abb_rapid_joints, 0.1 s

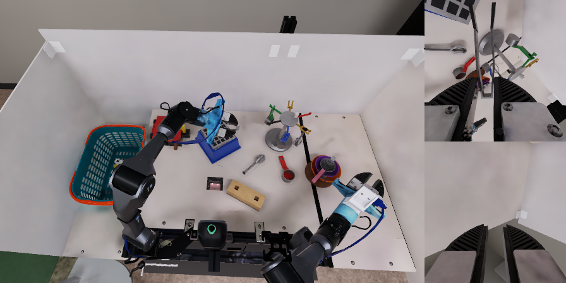R joints -56 42 -5 -18 -34 12, 194 -489 376, 70 -71 1, 71 70 -7, 20. L joints -23 105 -93 -45 55 -67, 392 -28 368, 25 -72 -64, 80 -22 56, 20. Camera -89 29 1077, 50 3 -86, 4 -100 -1
T_ROB_R: MoveAbsJ [-55.6,41.9,-4.9,-17.6,-33.8,11.5], vmax, fine, tool0;
T_ROB_R: g_MoveTo 20.2;
T_ROB_L: MoveAbsJ [-23.2,105.2,-93.5,-44.8,54.7,-66.7], vmax, fine, tool0;
T_ROB_L: g_MoveTo 19.7;

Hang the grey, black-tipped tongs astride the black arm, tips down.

T_ROB_R: g_MoveTo 20.7;
T_ROB_L: MoveAbsJ [-25.3,109.6,-93.2,-58.0,49.5,-70.2], vmax, fine, tool0;
T_ROB_L: g_MoveTo 0.6;
